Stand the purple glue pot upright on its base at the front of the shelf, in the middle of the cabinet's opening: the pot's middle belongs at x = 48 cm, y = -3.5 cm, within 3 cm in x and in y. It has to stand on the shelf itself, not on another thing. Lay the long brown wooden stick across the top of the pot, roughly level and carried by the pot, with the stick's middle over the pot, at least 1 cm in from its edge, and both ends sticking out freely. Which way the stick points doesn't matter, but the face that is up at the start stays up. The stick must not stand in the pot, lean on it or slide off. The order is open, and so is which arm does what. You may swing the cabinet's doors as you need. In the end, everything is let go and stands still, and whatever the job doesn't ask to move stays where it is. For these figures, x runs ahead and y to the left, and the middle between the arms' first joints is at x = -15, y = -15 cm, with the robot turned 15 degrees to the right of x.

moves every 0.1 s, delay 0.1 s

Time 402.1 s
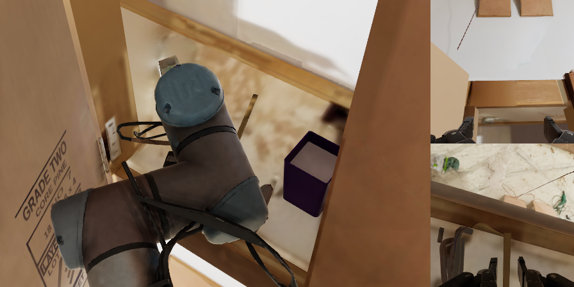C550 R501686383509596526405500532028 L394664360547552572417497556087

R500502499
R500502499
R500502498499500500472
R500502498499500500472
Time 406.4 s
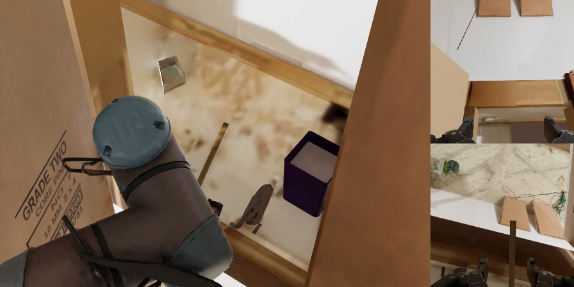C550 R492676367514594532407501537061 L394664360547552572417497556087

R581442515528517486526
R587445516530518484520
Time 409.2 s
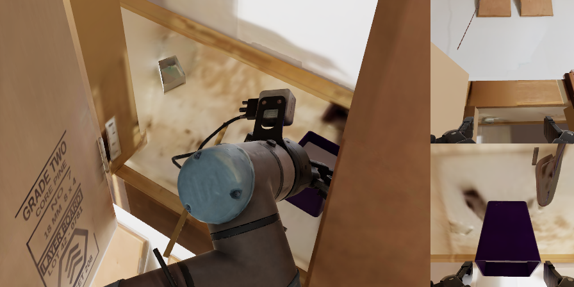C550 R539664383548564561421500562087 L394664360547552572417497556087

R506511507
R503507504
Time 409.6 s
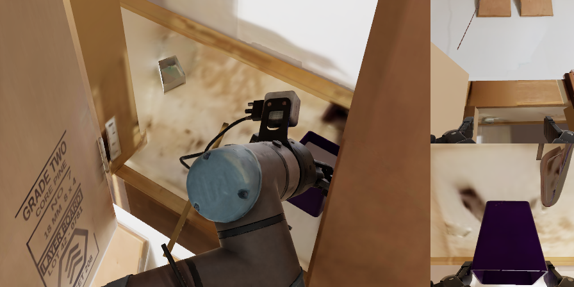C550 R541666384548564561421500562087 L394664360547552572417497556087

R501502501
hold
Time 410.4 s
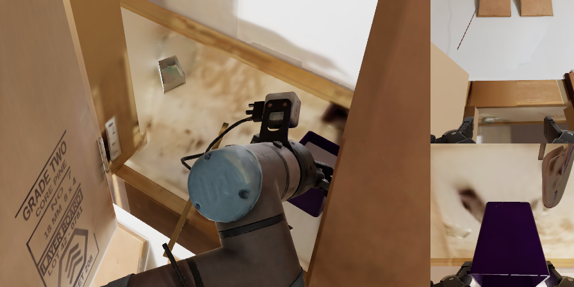C550 R541667384548564560421501562087 L394664360547552572417497556087

R500498500500500500460
R500499500500500500460
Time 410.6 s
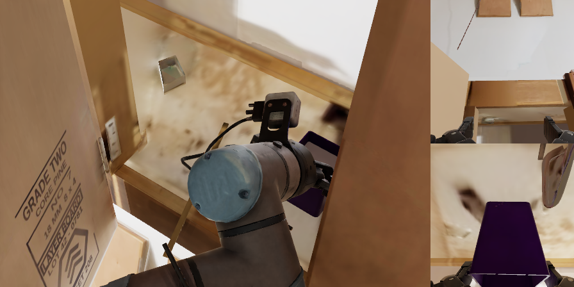C550 R541667384548564560421501562087 L394664360547552572417497556087

R500499500
R500499500500500500460
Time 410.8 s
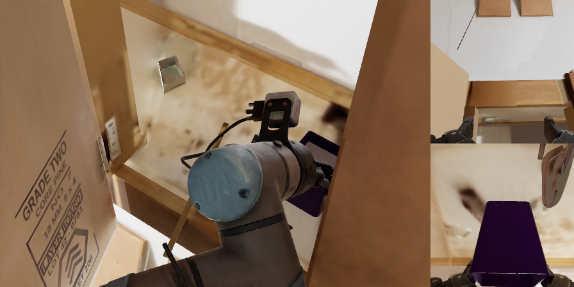C550 R541667384548564560421501562075 L394664360547552572417497556087

R500500500500500501460
R491489499501498501460
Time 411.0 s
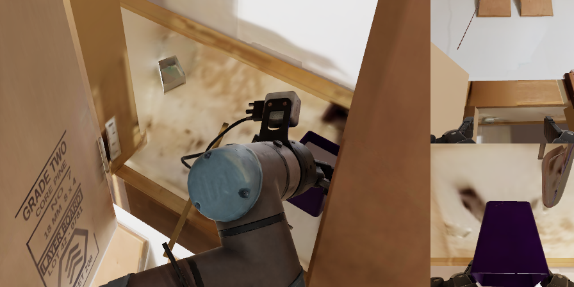C550 R541667384548564560421501562075 L394664360547552572417497556087

R482479497501497500460
R459479494501494500490
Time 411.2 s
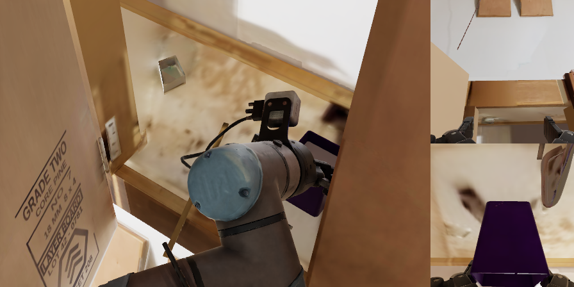C550 R540666384547564561421500561075 L394664360547552572417497556087

R437481491500491500490
R422488489500488500490
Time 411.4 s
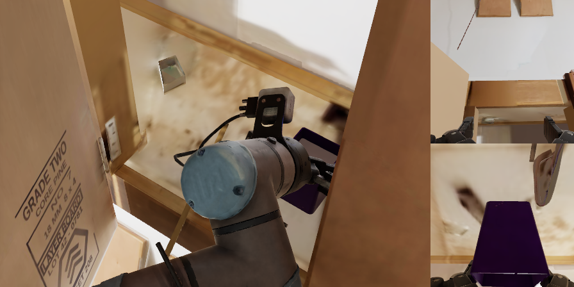C550 R535663384546564562419500559075 L394664360547552572417497556087

R411493487500487500490
R418500488500488500490
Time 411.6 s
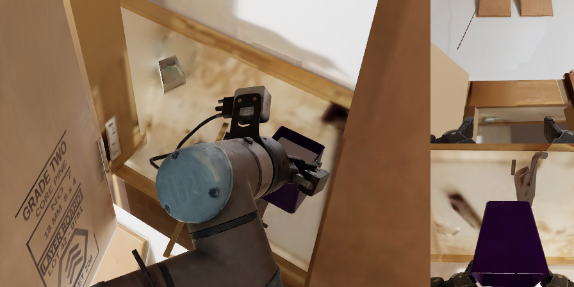C550 R528662383543564564417500556075 L394664360547552572417497556087

R426507489500489500490
R448514492500492500490
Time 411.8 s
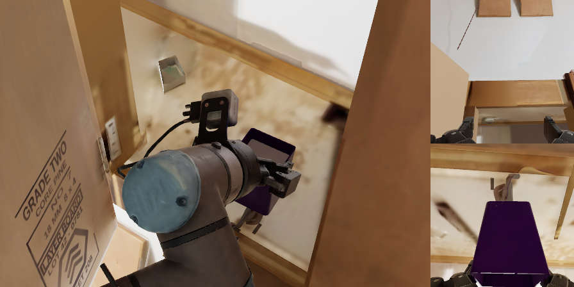C550 R515662381539564566414500550075 L394664360547552572417497556087

R467518494500495500490
R482515496
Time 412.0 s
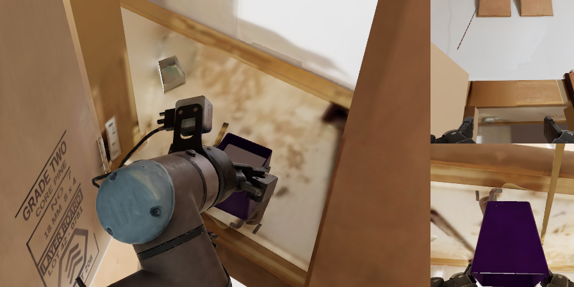C550 R509664380537564567412500548075 L394664360547552572417497556087

R491511498
R495506499
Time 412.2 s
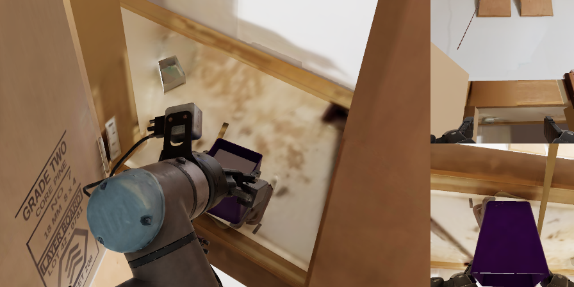C550 R508665380536564568412501547075 L394664360547552572417497556087

R497503499
R498502499
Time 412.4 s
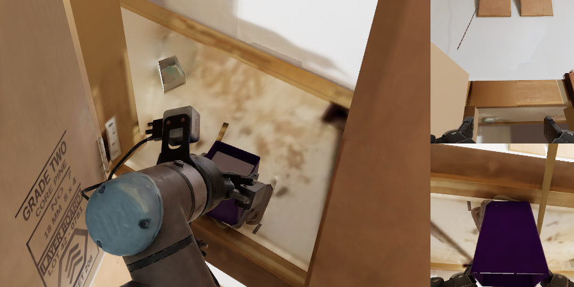C550 R507666380536564568412501547075 L394664360547552572417497556087

hold
hold
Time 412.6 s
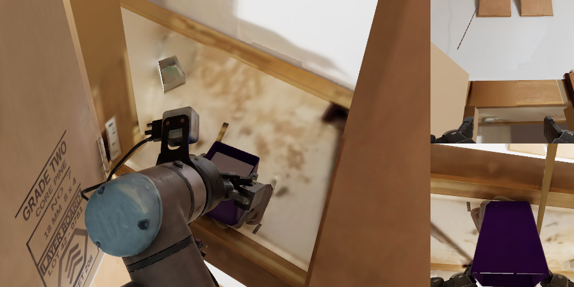C550 R507667380536564568412501547075 L394664360547552572417497556087

hold
hold
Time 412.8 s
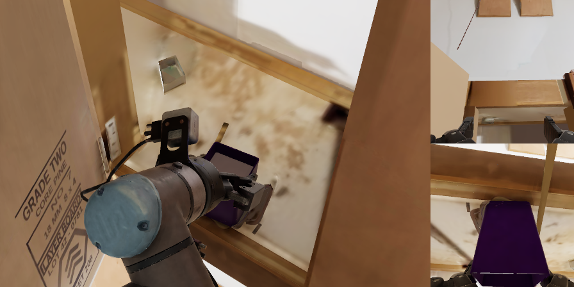C550 R507667380536564568412500547075 L394664360547552572417497556087

hold
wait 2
R500500500500500500514
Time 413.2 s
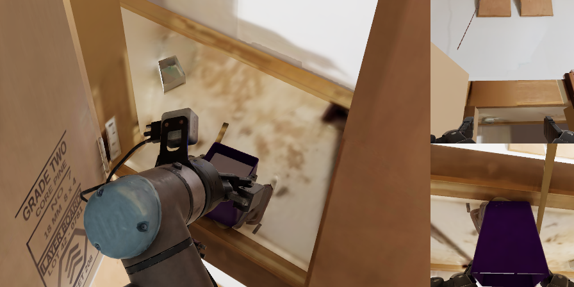C550 R507667380536564568412500547075 L394664360547552572417497556087

R500500500500500500513
R500500500500500500513
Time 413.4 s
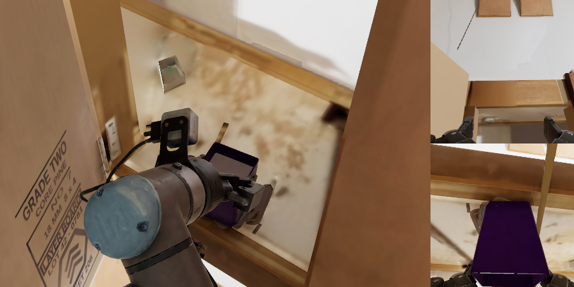C550 R507667380536564568412500547075 L394664360547552572417497556087

R500500500500500500513
R495491490500500500513
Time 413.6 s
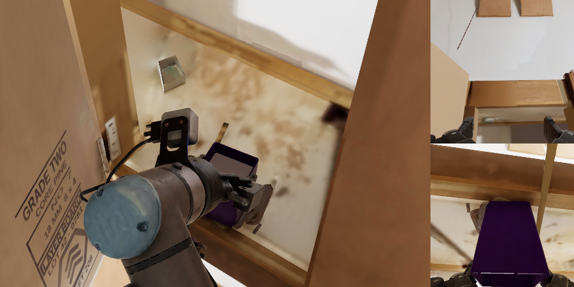C550 R507667380536564568412500547088 L394664360547552572417497556087

R489482479
R482473467
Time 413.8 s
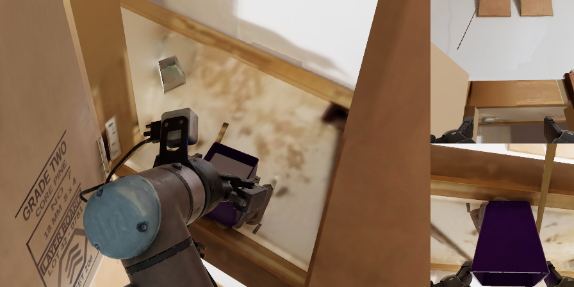C550 R506666379536564568411500547087 L394664360547552572417497556087

R478466459499500501500
R470476456489498505482
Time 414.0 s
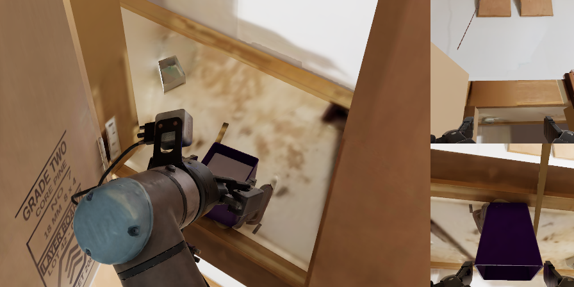C550 R504662374536564568411500547087 L394664360547552572417497556087

R463488455480496510482
R461509464469494515467
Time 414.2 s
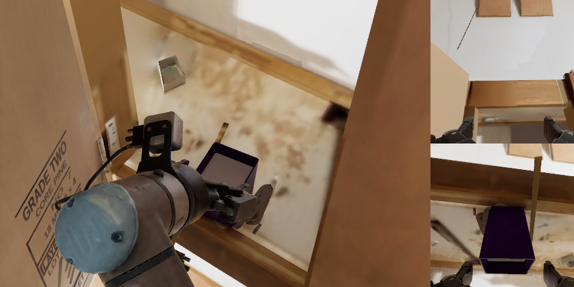C550 R500659369534568565411501546087 L394664360547552572417497556087

R461527472462492518467
R464545483456491520461
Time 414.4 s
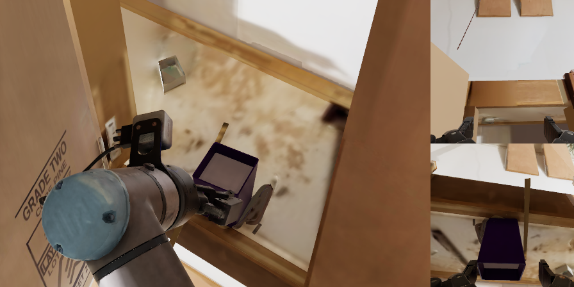C550 R495660365527578556410501543069 L394664360547552572417497556087

R469557491454490520469
R475559497459491517467
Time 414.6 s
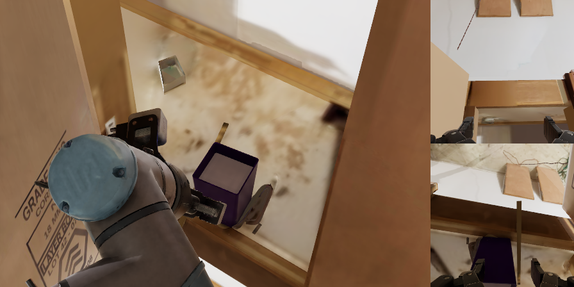C550 R490666363518589541408501539054 L394664360547552572417497556087

R481557500465493515474
R488542501476495510483
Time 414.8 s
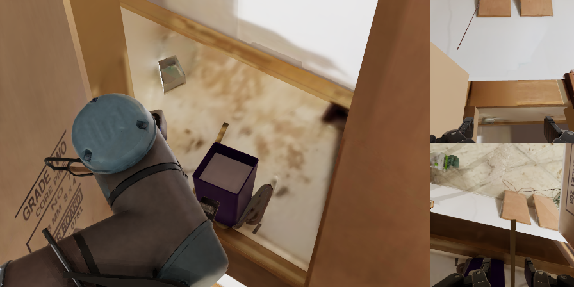C550 R487673363510596526406501535038 L394664360547552572417497556087

R493528501485497506489
R497517501491498503500
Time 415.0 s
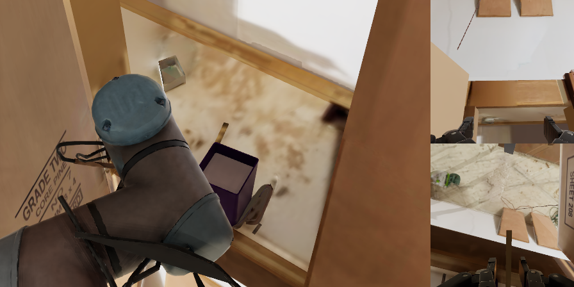C550 R486678363506598517406500533028 L394664360547552572417497556087

R499509501496499502500
R500505501
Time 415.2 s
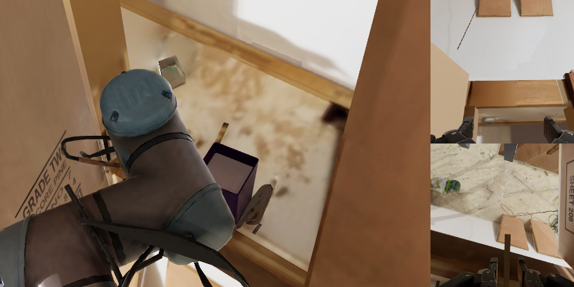C550 R486680363505599514406500533028 L394664360547552572417497556087

R500503501
R500502501
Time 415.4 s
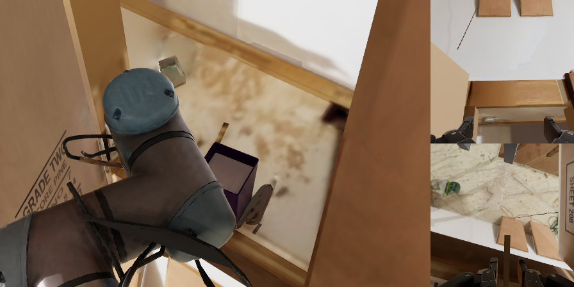C550 R486680363504599513405500533028 L394664360547552572417497556087

hold
hold
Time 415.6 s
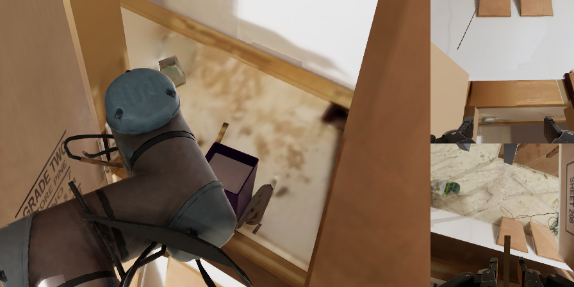C550 R486681363504599513405500533028 L394664360547552572417497556087

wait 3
R500509500
R500519499500501499500
R500526499
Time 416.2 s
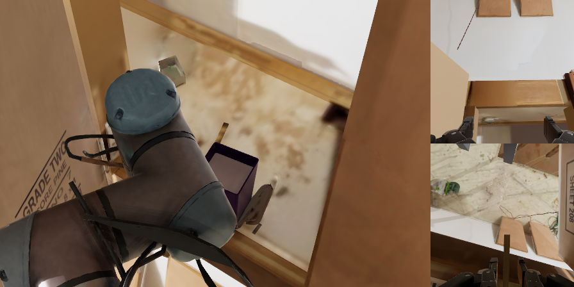C550 R486682363504599513405500533028 L394664360547552572417497556087

R500528499
R499522499
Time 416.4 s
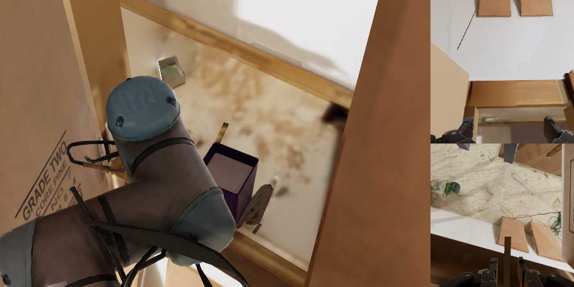C550 R486685363505599513406500533028 L394664360547552572417497556087

R499515499
R499507499
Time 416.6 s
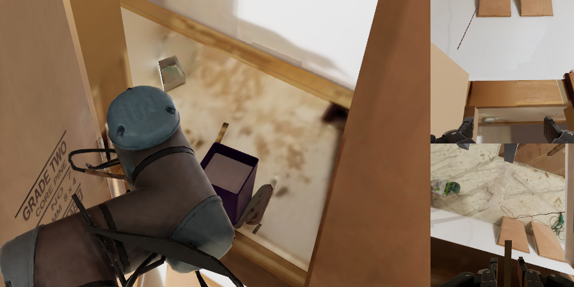C550 R486688363505599513406500533028 L394664360547552572417497556087

R499503499
hold
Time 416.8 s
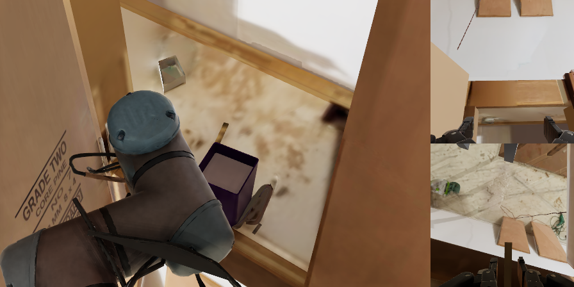C550 R486689363505599513406500534028 L394664360547552572417497556087

hold
hold
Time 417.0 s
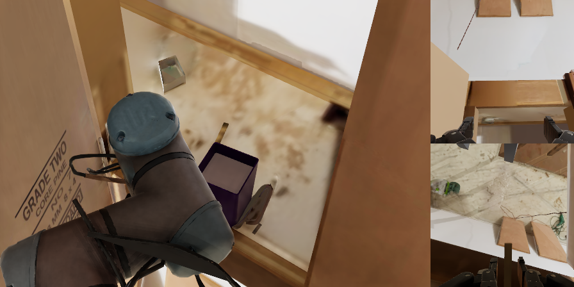C550 R486689363505599513406500533028 L394664360547552572417497556087

hold
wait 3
R500500499500500500472
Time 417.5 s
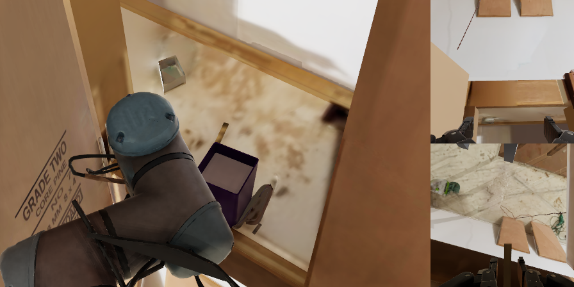C550 R486689363505599513406500533028 L394664360547552572417497556087

R500500499500500500472
R500500499500500500472
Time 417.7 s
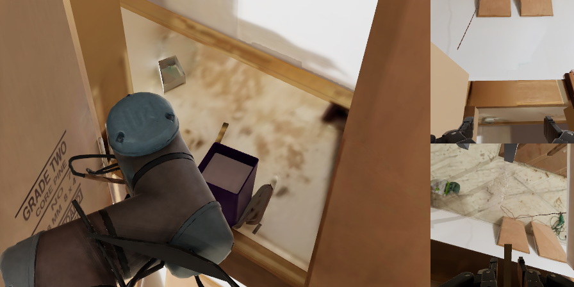C550 R486689363505599513406500533028 L394664360547552572417497556087

hold
R500501500499500500483
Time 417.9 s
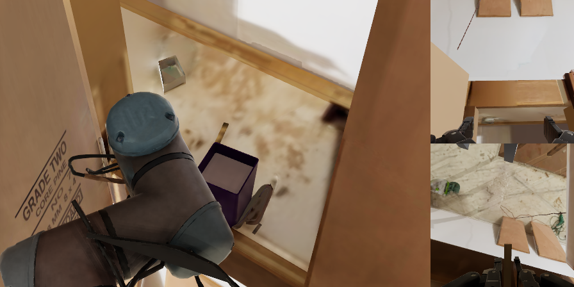C550 R486689363505599513406500533009 L394664360547552572417497556087

R500501500500500500492
R500501500500500500492
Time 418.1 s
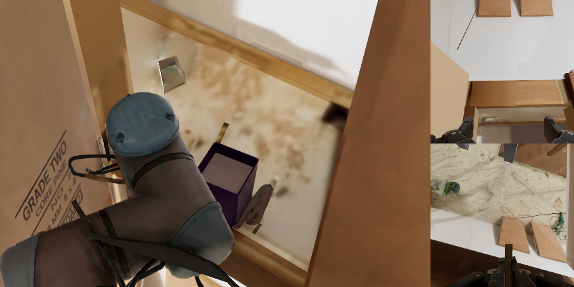C550 R485689363505599513406500533009 L394664360547552572417497556087

R500501501500500500492
R495487502501499501492
R489473502
R485453500503496501492
R482438497505494501492
